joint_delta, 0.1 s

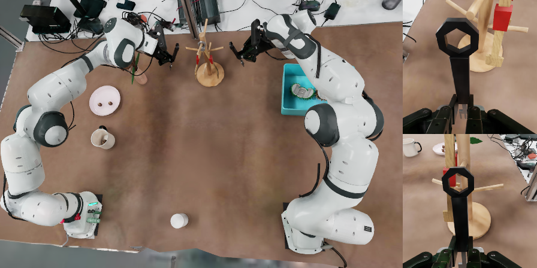R joints -11 46 26 -80 37 124 -102, 725 -250 183, 0 77 -64, 100 -1 -1, 18. L joints -14 49 -22 -69 -5 134 53, 718 88 188, 12 -45 -89, -96 -26 0, 17. Camera 31 -244 1247, 27 15 -95, 4 -99 -14

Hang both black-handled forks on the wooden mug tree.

R509506504502498512503483 L492511500516505498491483
